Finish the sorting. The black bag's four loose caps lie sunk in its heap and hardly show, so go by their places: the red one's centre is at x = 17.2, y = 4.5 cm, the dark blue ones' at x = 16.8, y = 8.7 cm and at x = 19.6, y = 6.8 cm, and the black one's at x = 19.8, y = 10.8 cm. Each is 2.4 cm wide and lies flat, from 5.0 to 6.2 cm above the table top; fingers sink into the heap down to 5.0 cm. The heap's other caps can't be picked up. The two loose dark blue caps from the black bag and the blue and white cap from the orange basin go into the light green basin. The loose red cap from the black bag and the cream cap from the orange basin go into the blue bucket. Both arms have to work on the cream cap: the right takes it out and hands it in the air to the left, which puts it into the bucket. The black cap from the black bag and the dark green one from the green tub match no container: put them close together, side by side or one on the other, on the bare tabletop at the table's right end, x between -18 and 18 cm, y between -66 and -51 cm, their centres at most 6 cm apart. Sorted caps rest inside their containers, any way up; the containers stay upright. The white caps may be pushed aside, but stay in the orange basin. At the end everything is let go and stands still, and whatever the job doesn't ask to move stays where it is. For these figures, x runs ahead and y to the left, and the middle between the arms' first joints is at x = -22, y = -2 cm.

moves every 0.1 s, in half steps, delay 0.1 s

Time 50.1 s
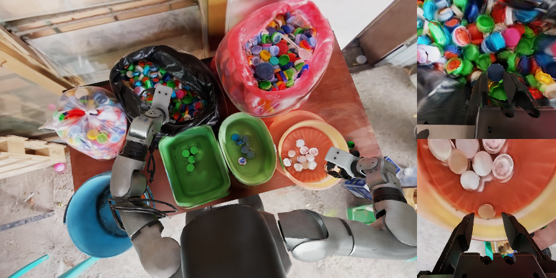C580 R610678254492600505556500583046e592605220 L462665309510584554595507471023e449617244

R500520494 L610400472511542497490
R499514496 L633422464512544495490
R499508496 L634434460512542495490
R499504496500500500471 L641452455510540494490
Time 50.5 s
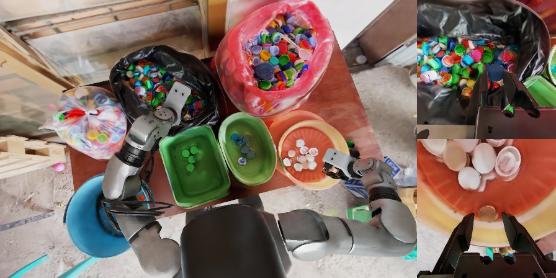C580 R610681253492600504556501583046e592607220 L480652304523581553586509450023e449613244

R499502498500500500471 L642462454509540496490e545512526
R496502499500500500483 L638490453509536496490e552524524
R496502501501500502494 L632508453509532496490
R498502500501500502494 L618538452507526498490
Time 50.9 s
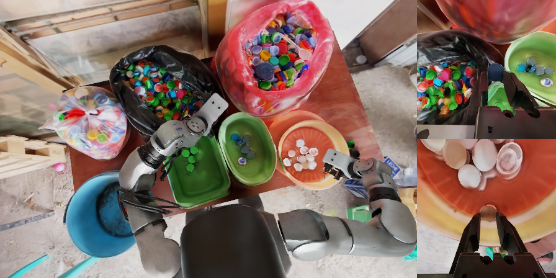C580 R610681253493600504556501583023e592607220 L505649295536579549571511431023e457616248

R496502501501500502494 L614554451507524498490
R496502501502500500504 L599568453507520498490
L592574453509518498490
R496482501500504508500 L579574456509516498490
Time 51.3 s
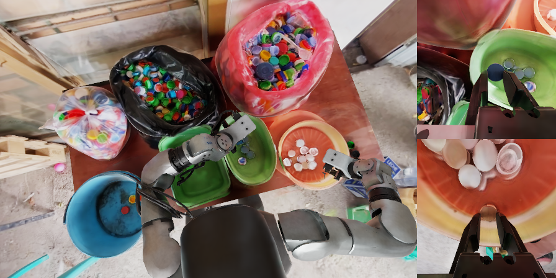C580 R610681253492600504556501583023e592607220 L524661284543579543559511420023e466625249

R498462501500508516500 L571570456509514496490
R474442506502514532500 L554558464509512496490
R450432512504516542500 L547548469507510496490
R408438520503516552500 L536532478505508495490
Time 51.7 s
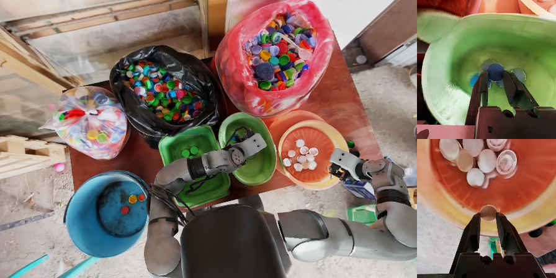C580 R609675251482598503560508579023e592604219 L534675276546578542552514416023e473633245

R380446527504514559500 L531524483503506495490
R364454525501514562500 L520508493503504495514
R360458522497512561500 L512502495501502496512
R360460516493510560500 L509476496509504488507e488512491
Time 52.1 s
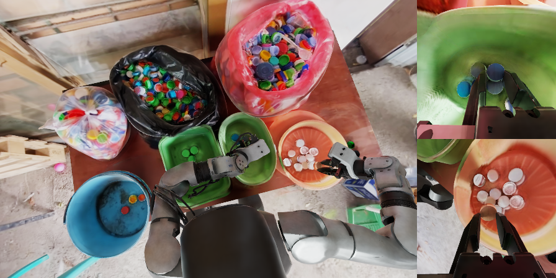C580 R590666254452588506561528574023e592601217 L538679274548577542550516415030e475635244

R361458512491506560500 L512454495517506482500
R361456512491504562500 L503418480529516466500
R361454510489502561500 L497390472538524456500
R362454506484500562500 L464394439536540449500
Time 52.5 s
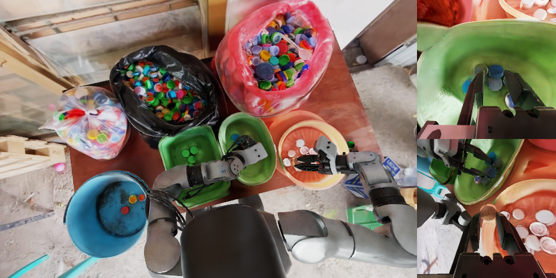C580 R567659257426567504550551570023e592602218 L536673273556567548548521415034e467636241

R365454505481498559500 L447406410530554448500
R367452503479496559500 L413414412524552453511
R368450499475492558500 L412410416522550456511e380438379
R370446498474490555500 L403404436518542463505e413424381
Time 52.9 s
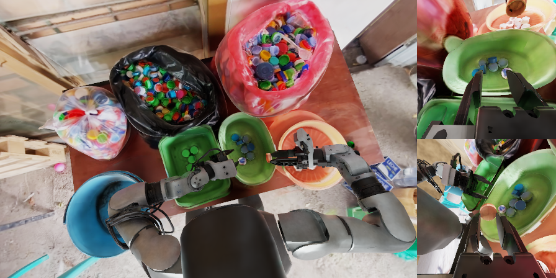C580 R544651260407537498527570566023e591608223 L519662262579546540533524409041e442629228

R373444497472488553500 L401396452517538467500
R377442496472486553500 L396390488521534468500
R379438496473484551500 L392390512521528468500
R383436497471482548500 L399386532525524465500
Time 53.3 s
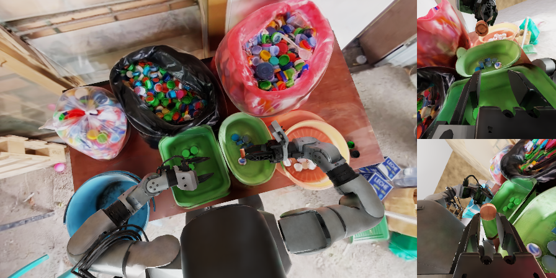C580 R521640263401505490498581558023e587620232 L499649256592531525517527405044e431616212

R386436500472482545500 L405386540527520468500
R397442501475484541500 L430392538529516468500
R407446499479486536500 L448400534528514472500
R426452498482486529500 L467420523522510477500
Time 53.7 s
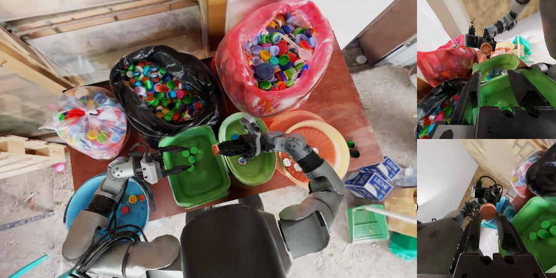C580 R502630264404476483471584545023e576632241 L485632261598512514509536407044e430613212

R436454498487488526500 L477434519519508482500
R453464496491490518500e448526518 L487460509513504489500
R462468495494490515500e454522511 L492474506508500494500
R479478493498492508500 L495484503505498497500
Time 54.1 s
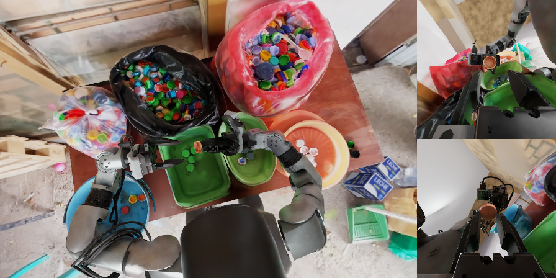C580 R491625265409462482458583536023e567638246 L481624264599503510508542409044e431614215

R489482493503494505500 L495486503505498497500e501506496
R494484490503494505500 L498486501507498498500e501508496
R494484490503494505500 L498486501507500498500
R495482488505494505500 L500486500507500498500
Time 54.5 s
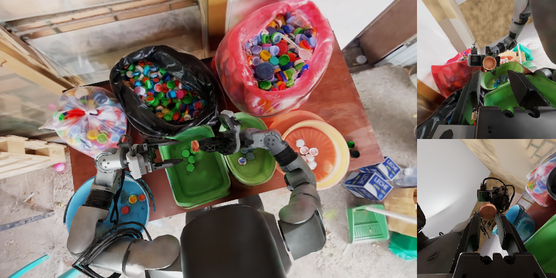C580 R490624266410461482457584535023e565639246 L481624264599503511509542409044e431615215

R495482488505494505500 L498488500
R495482488505494505500 L498490501
R495480488505494505500 L498490501
R495480488504494507500 L498490501
R495480488504494507500 L498490501
R495480488505494505500 L498490501
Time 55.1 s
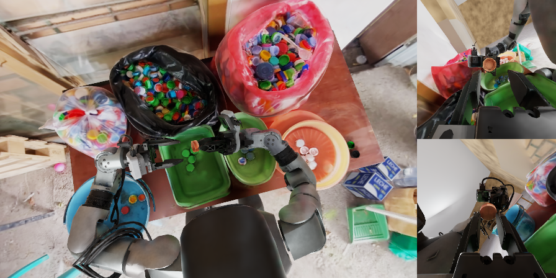C580 R490624266410461482457584535023e564639246 L481624264599502510508542410044e431615215

R495482488505494505500 L498492501
R494482490503494505500 L498494501
R494482490505494505500 L498496501
R495482488505496505500 L498496500
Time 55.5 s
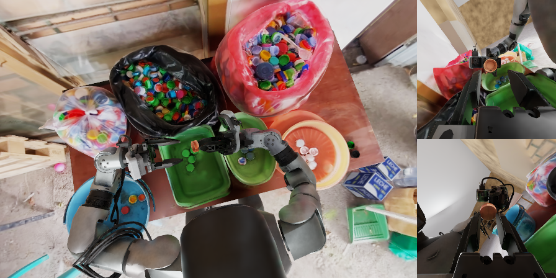C580 R490624266410461482457583535023e564639246 L481623264599502510509544410044e431615215

R495482488505494505500
R495480488505494505500
R495482488505494505500
R495482488503496505500
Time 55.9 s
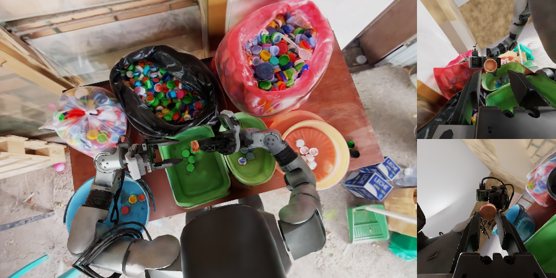C580 R490624266410461482457583535023e564639246 L481623264599502511509544410044e431615215

R495482488503496505500
R495482488503494505500
R497478489504494507500
R497480489504494507500
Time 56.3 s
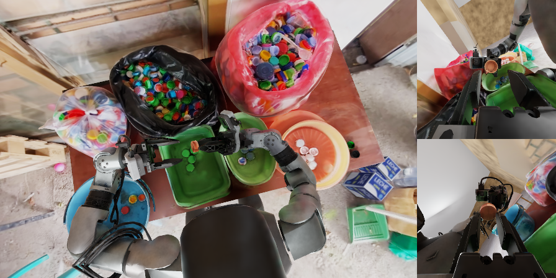C580 R490625266409462482458584535023e564639246 L481622264599501511509544411044e431615215

R497480489504494507500
R496482491502494507500
R494482490503496505500
R494482490503496505500
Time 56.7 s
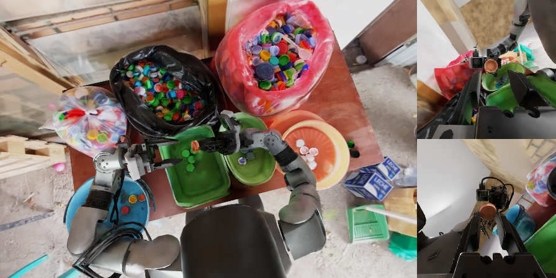C580 R490624266410461482457584534023e564639246 L481622264599501511509544411044e431615214

R495480488505494505500
R497478489504494507500
R495480488504494507500
R495480488504494507500
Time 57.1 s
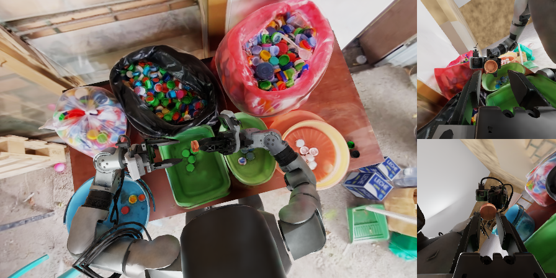C580 R490624266409461482458584535023e564639246 L481622264599501511509544411044e431615215

R495480488505494505500
R495482488505494505500
R495482488505494505500
R495482488505494505500 L520506509
R494482490505494505500 L539512518
R494480490503494505500 L549514519
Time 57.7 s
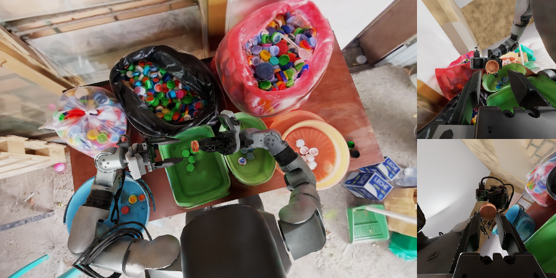C580 R490624266410461482457583535023e564639246 L482622265599500511510544411044e431616215

R496486491503496505500 L547512512
R496488491 L535508507
R496488491501496504500 L530506504
R496488491 L518504501
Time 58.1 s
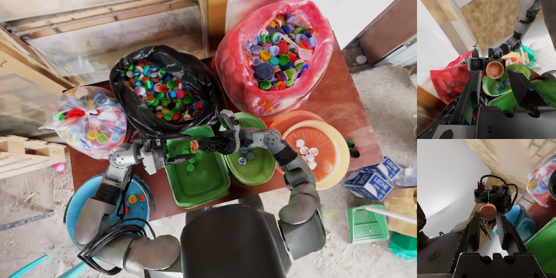C580 R490624266410461481457583535023e564639246 L489624267599500512510544411044e432618218

R496488491501496504500 L511502499
R496488491501496504500 L504502499501502502471
R496488491 L504502501501502502471
R496488491 L504502501501502502484
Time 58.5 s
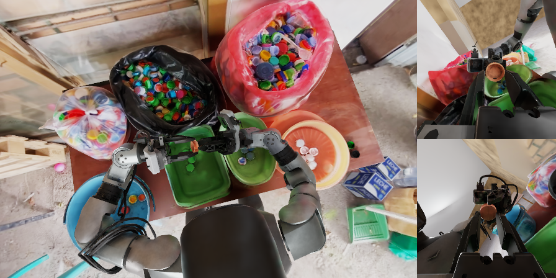C580 R490624266410461481457583535023e564639246 L491624267599501512510544411027e433618219

R498488491 L504502499500502502493
R498488491 L504502499500502502493
R498490491 L504502499500502502493
R498490491 L504504499
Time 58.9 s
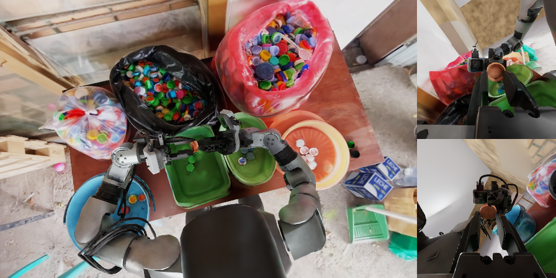C580 R490623266410461481457583535023e564639246 L491624267599501512510544411023e433618219

R498490491 L504504499
R498490491 L504504499
R498490491 L504504499
R498490491 L504504499
R498490493 L504504499
R498490493 L504504499
R498490491 L504504499
R498490491501496504518 L504504499
R498490491501496504518 L504502499
R500492494501496502511
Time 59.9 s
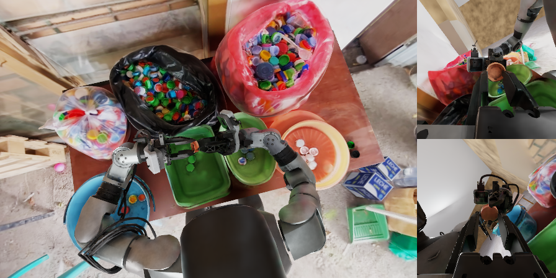C580 R490623265410460481456582535034e564639246 L491624267599501511509544410023e433618219

R499496496
R499496496
R499496498
R520506503502500500500 L484500498498496510490
R541518508 L468502496495492521490
R579530497502510499500 L430508474489484536504
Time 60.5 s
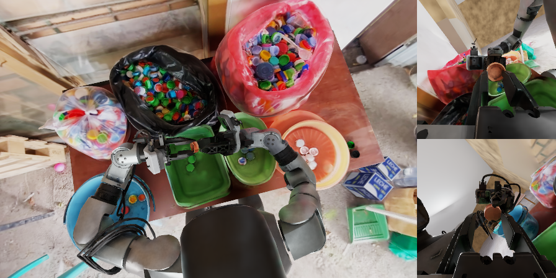C580 R491623265411459480454582535040e566639245 L490624267599506512509543410022e432615217

R603532483503518497500 L402512456485478544500
R616520474505522495520 L382518437482474545500
R615502478509520496520 L380522430484476539500
R601492491507518496511e549464438 L377528425487476536500
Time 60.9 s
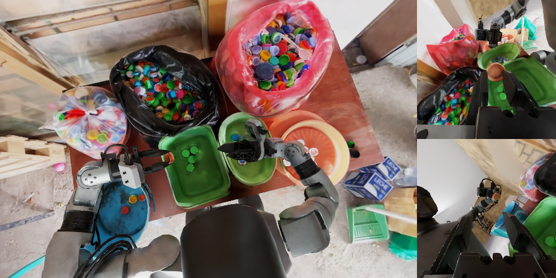C580 R510630262408462491462584538054e577635234 L471628259590535524510537408023e430601204

R586488501505516495500e534468455 L374536427487476534500
R564490508503510497500 L372546426487476534500
R549494508501508494500 L371556424485474533500
R527498507501506496500 L375572423479472536500
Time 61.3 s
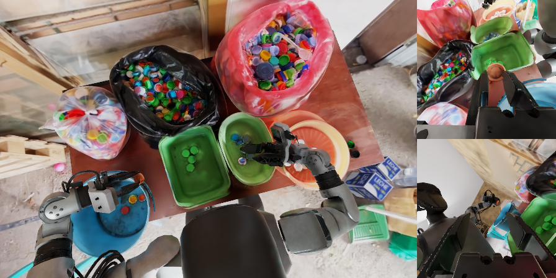C580 R524628262407464498467584543060e584629226 L450634246577555532515532406023e434592197

R514500503 L380584420474472539500
R506500501 L395606428467472541500
R506502501 L407626435460474543500
R504502501 L426634442460478543500
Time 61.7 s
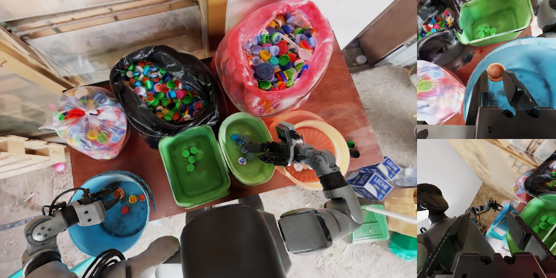C580 R526628263406465500468584543060e585628225 L431650235558574533525523406023e433595197

R504502501 L436632444460480543500
R503502503 L449616448465482539500
R503502503 L459600450471484534500
R504502501 L471574460479490526500
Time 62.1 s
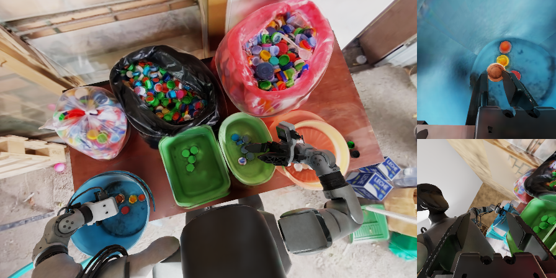C580 R526628262406465500468584544060e585628225 L423671228536590523531512406022e431600199

R504502501 L476554463482494520500
R504502501 L483530471489496512514
R504502501 L488514474490498506513
R504502501 L491486477493498504507
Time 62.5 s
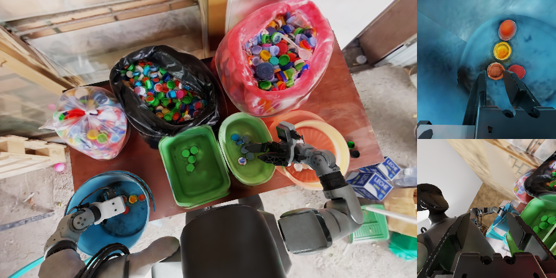C580 R526628263406465500469584544060e585628225 L420679226527594519533510406030e431601199

L491464479494498507500
L496430483498500501500
L501406490501500496500
L496398499510502484500
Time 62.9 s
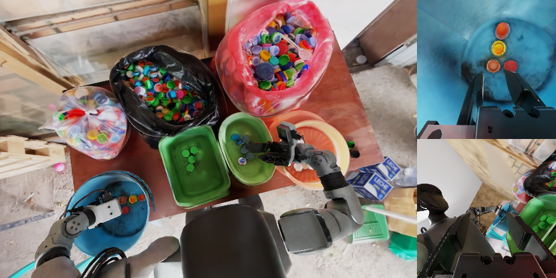C580 R527628263406466500469585544060e585628225 L419671224525595519532510406034e432596198

L490404508517506473500e499500506
L481414512526506480525
L476414514531506491525
L479418517533504500514
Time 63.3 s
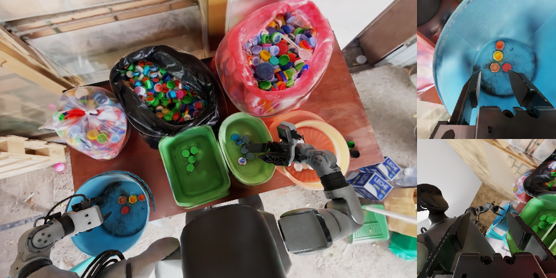C580 R527628263406466500469585543060e585628225 L419655226539588527531515406051e433594197

L483428508528502503500
L485444502521502505500
L486456498515500508500
L487476495506498508500
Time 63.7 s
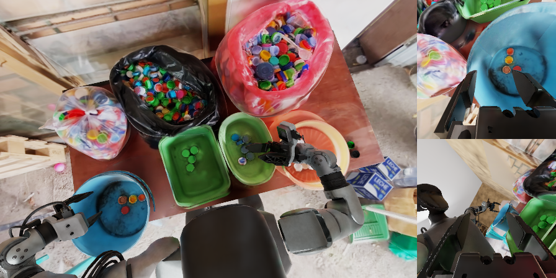C580 R527628263406466500469585543060e585628225 L418643230541581541528532409059e433593197

L490490491
L494500490
L492500490
L493500488495498503500
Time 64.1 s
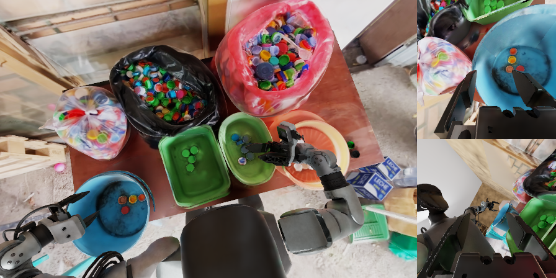C580 R527628263406466500469585543060e585628225 L418641230540580544527536411059e434593197

L493502488493498502500
L492500490495496503500
L490502491495496503500
L492502490
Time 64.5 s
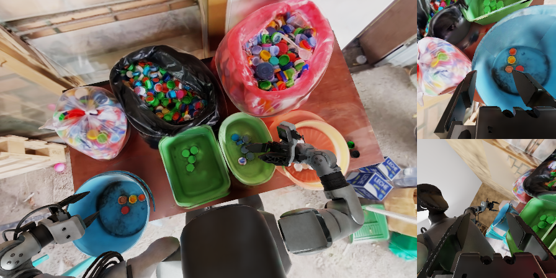C580 R527628263406466500469585543060e585628225 L418641230541580544527535410059e434593197

L490502489495498503500
L490500489497498503500
L490500491497496503500
L492502490495496505500
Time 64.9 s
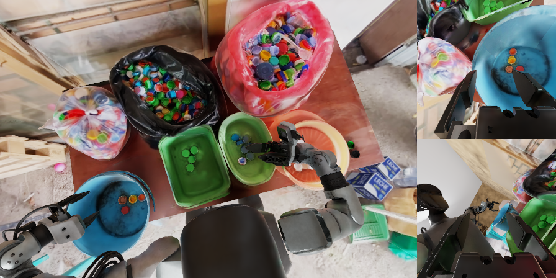C580 R527628263406466500469585543060e585628225 L418641230541580544527535410059e434593197

L492502490495496505500
L493502488493498502500
L493502488495498503500
L490500489495496503500
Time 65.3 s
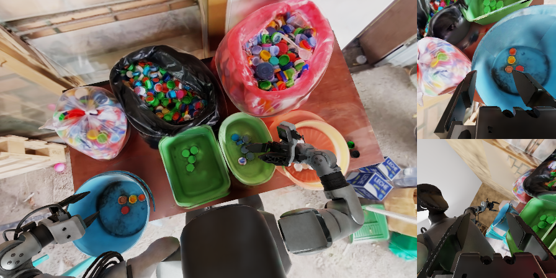C580 R527628263406466500469585543060e585628225 L418641230541580544527535410059e434592197

L490500489495496503500
L490502489495496503500
L490500489495496505500
L490502489495496505500
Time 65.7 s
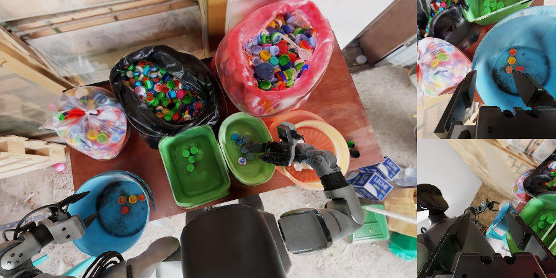C580 R527628263406466500469585543060e585628225 L418641230541580544527535410059e434593197

L491502487495498505500
L492502490495498503500
L492502490495498503500
L492502490495496503500
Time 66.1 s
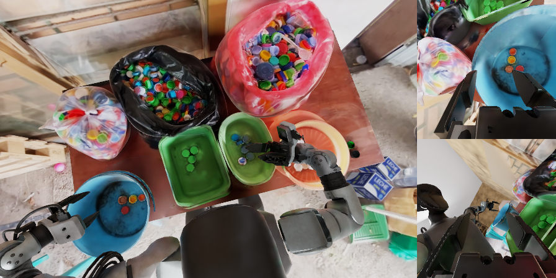C580 R527628263406466500469585543060e585628225 L418641230541580544527535410059e434592197

L490502489495496503500
L492502490495496503500
L492502490495498503500
L492502490495498503500
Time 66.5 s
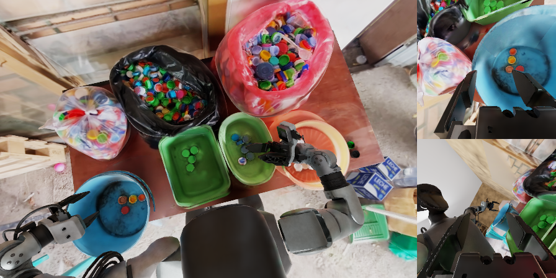C580 R527628263406466500469585543060e585628225 L418641230541580544527535410059e434593197

L490502489495498503500
L490500491497496503500
L490500491497496503500
L492500490495496503500
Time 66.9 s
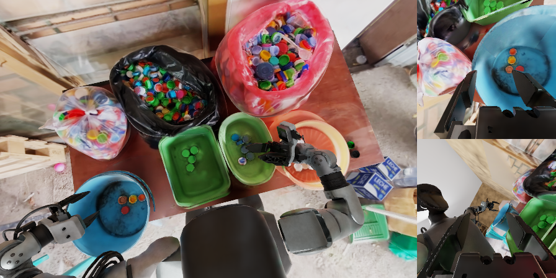C580 R527628263406466500469585543060e585628225 L418641230541580544527535410059e434593197

L492500490495496505500
L492500490495496505500
L491502487495498505500
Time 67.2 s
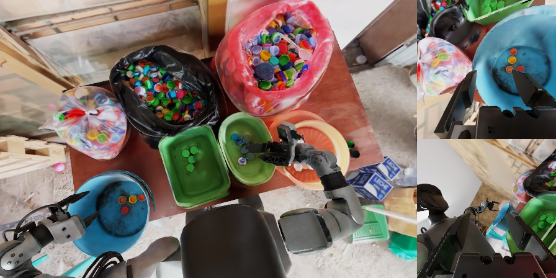C580 R527628263406466500469585543060e585628225 L418641230540580544527536411059e434592196

done
